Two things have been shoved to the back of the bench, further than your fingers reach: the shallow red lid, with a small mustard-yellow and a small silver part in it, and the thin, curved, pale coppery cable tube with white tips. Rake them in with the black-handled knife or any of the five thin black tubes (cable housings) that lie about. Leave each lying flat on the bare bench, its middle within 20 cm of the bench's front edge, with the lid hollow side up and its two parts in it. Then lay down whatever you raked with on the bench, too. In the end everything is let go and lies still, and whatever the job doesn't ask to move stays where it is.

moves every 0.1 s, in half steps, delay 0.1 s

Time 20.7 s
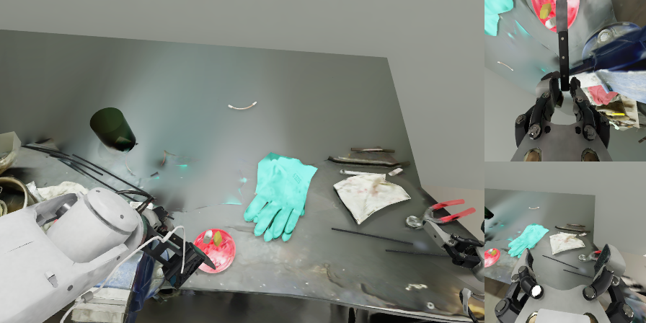C560 R592630302484529594599504516121e607665185 L454650299506595532433527431017e421544223

hold
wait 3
L507492507502502502490
L512486517505506506490
L521474534511516511490
L531466545516522515490
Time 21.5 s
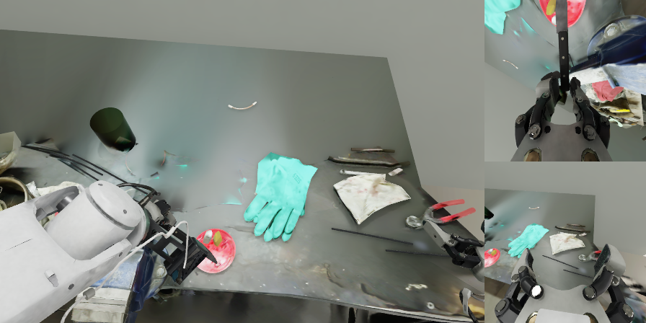C560 R592630302484529594599504516121e607665185 L456647302505594535429528435017e422544223

L537464553518526516490
L537466553520526518490
L523482534511516511490
L526484536511516511490e512506517
L533480549518522516490
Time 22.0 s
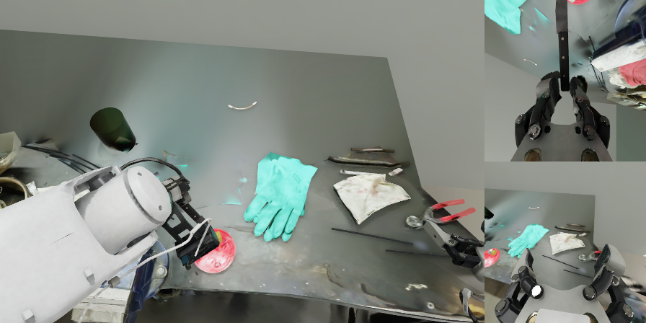C560 R592630302484529594599504516121e607665185 L463639314501588547415525454016e428544225

L542478556520528518490
L542480556520528518490
L540486556518526518490
L542490556518526518490
L542494556520526518490
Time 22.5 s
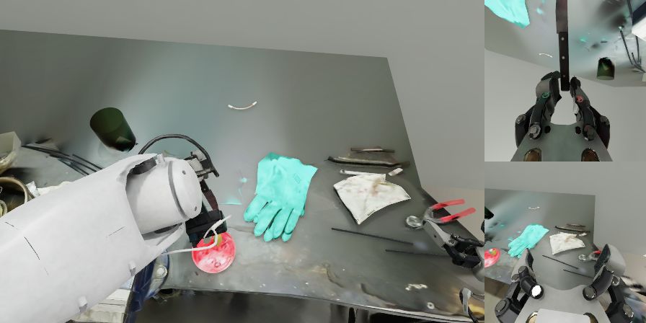C560 R592630302484529594599504516121e607665185 L473633328500579562404516479016e435546231

L540496556520528518490e525518530
L540500554518528518490e525520534
L540504554518526516490
L540506556520526518490
L536510557520526518490
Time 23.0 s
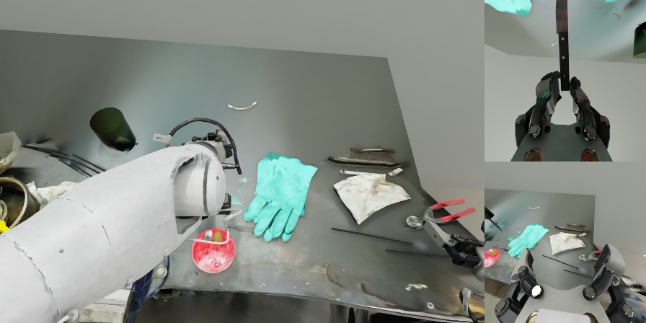C560 R592630302484529594599504516121e607665185 L483632342505567574400502505016e443550238

L538514557518526518490
L536516557518526520490
L536518557520526520490
L536520557520526518490
L536524557518526518490
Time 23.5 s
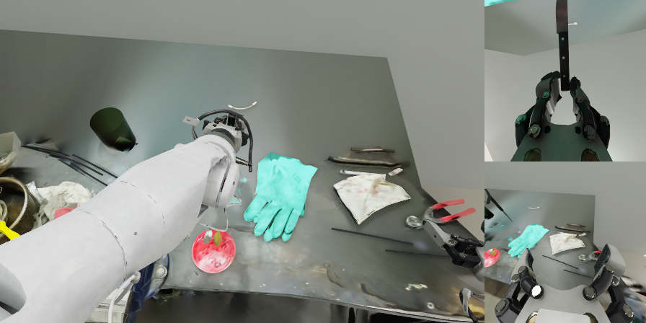C560 R592630302484529594599504516121e607665185 L493634356514553583406482528016e452558246

L536524557518526518490
L536528557520526518490e513556545
L536530557520526518490e507562548
L536534557518524518490
L536532557518524518490
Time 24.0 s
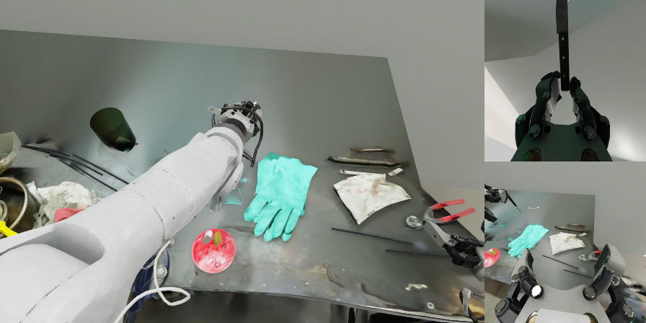C560 R592630302484529594599504516121e607665185 L503639371527541587419461544016e456571256

L537534553518524516490
L531532547516522515490
L524528536511516513490e495564529
L519520528509512509490e490554523
L514516523509510505490
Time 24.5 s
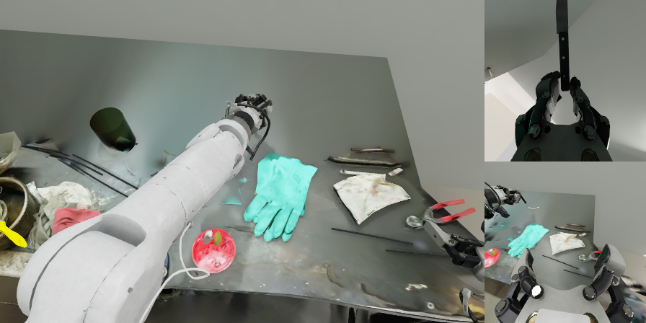C560 R592630302484529594599504516121e607665185 L511645382538534586435444551016e459588263

L512516519507510505490
L512516515505508506490
L511512511504506504490
L509510509502506504490
L507510507502504504490
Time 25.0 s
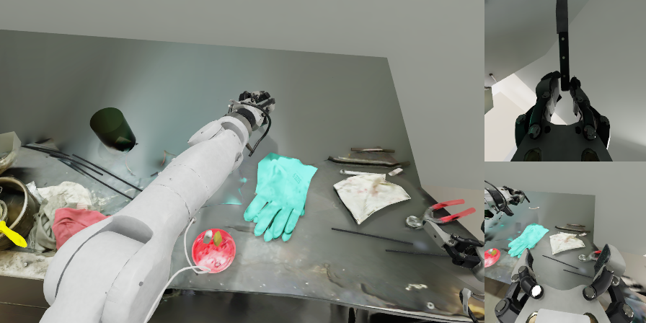C560 R592630302484529594599504516121e607665185 L513647386543531585441439552016e459597266

L507508507504504504490
L509510505502504504490
L509508505502504502490
L506506503e490518505
L504506500e490510505
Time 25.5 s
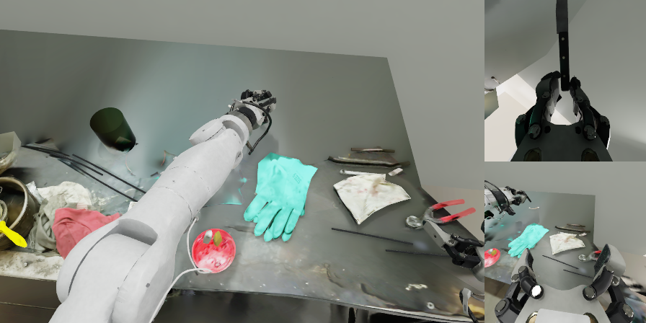C560 R592630302484529594599504516121e607665185 L514649388544530584444436552016e459602267

hold
hold
hold
hold
L498518500505500506490
L496534500511498511490
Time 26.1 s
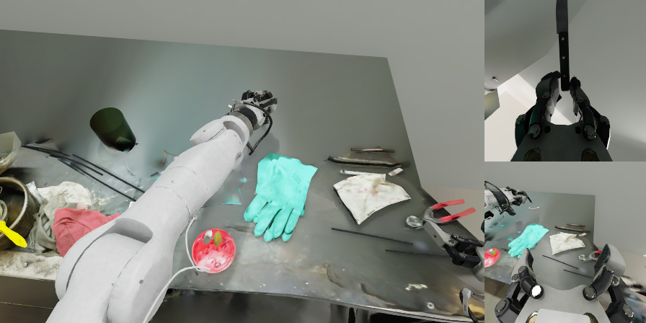C560 R592630302484529594599504516121e607665185 L514649388544529585444435552016e458603267

L500544498509498511490
L504542496507498507490
L504526498496500498490
L506516495487504489490
L514504495487494493490
